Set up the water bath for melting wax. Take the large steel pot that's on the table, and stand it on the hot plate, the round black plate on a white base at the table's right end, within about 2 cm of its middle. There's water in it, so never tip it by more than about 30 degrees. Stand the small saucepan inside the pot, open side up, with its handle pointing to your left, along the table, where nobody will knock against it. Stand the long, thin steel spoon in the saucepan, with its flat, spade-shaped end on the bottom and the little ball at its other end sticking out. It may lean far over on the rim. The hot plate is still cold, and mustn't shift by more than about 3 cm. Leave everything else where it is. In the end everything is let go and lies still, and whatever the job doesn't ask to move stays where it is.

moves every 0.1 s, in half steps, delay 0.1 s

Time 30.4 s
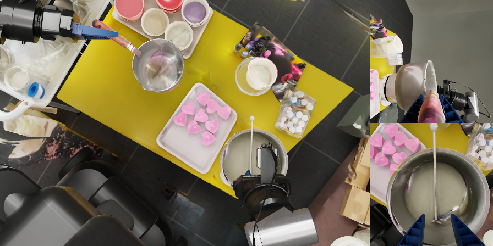C587 R541778233500594534600500500033e550706146 L464744309598512487511401492019e360707274

R498574523495504502493
R497578521496502500493
R498570519
R498552513
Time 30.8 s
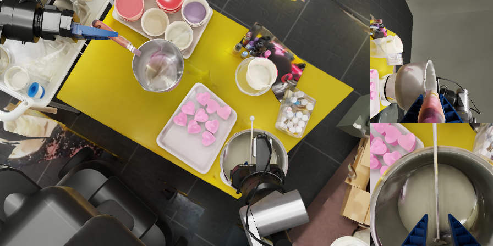C587 R541791237501595532600500499025e551711153 L464744309598512487511401492019e360707274

R498536508
R500518504499500502476e505520507
R500508500499500502476e504514502
R501502503500500500489 L519504483
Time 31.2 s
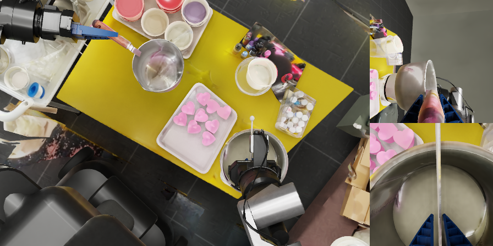C587 R541797239500595531600500499007e552714156 L464744309598512487511401492019e360707274

L536510466500502500490
R501478503 L565516440502506501490
R500454504 L584520423504506502490
R504416511 L593520409503510499490
